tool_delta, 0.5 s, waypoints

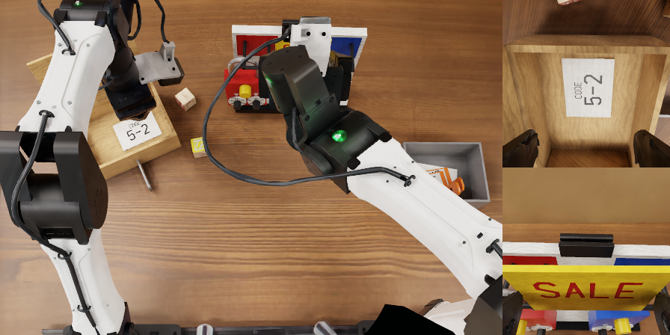R 73 646 405, 4 48 88, 100 -3 -3, 83. L -220 789 404, -2 100 3, 44 4 -90, 59. Camera 910, -1 94 33, 100 1 0

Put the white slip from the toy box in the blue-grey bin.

R513497498501502502496 L500500499500500500499
